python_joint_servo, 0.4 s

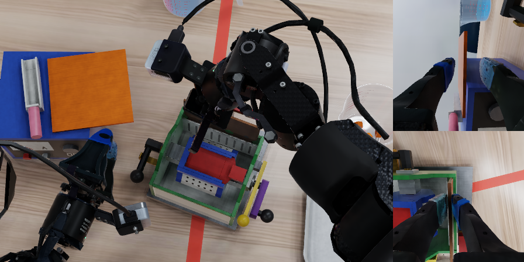R joints 59 7 -72 42 46 37 -52, 368 20 110, 8 33 -94, 97 -25 0, 3. L joints 2 -26 42 63 62 43 12, 310 135 102, 97 -22 -7, -7 -2 -100, 29. Camera 57 -20 913, 33 4 -94, 13 -99 0
right.servo_j([1.025, 0.120, -1.262, 0.738, 0.794, 0.652, -0.900])
right.gripper.move(0.003)
left.servo_j([0.032, -0.449, 0.729, 1.092, 1.075, 0.743, 0.204])
left.gripper.move(0.029)

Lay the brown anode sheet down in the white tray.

right.servo_j([1.048, 0.165, -1.225, 0.858, 0.866, 0.617, -1.020])
right.gripper.move(0.000)
left.gripper.move(0.028)
